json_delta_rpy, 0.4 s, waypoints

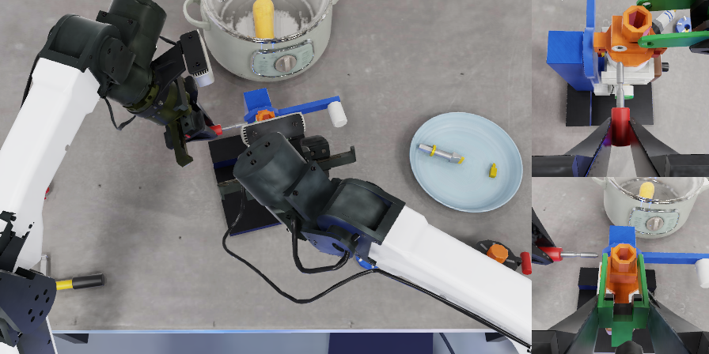R 324 -14 248, 75 16 -64, 23 -97 3, 34. L 366 78 229, 6 -52 -85, -97 -23 7, 13. Camera 2 6 878, 41 -1 -91, -2 -100 0

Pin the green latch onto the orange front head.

{"right": {"position": {"x": 1.9, "y": -0.3, "z": -1.0}, "rotation": {"roll": -0.4, "pitch": -1.0, "yaw": -0.5}, "grip": 0.00}, "left": {"position": {"x": 0.0, "y": 0.1, "z": 0.2}, "grip": 0.00}}
